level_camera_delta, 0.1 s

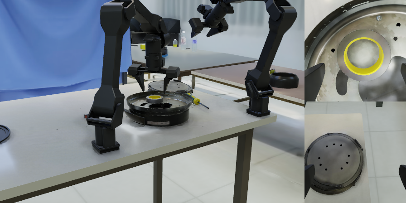R 216 113 1468, -40 67 63, 85 2 52, 86. L 6 291 1180, 2 99 12, 96 2 -29, 78. Camera 385, 0 28 96, 100 0 0

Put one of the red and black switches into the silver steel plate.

R500500500 L478462492499491499499
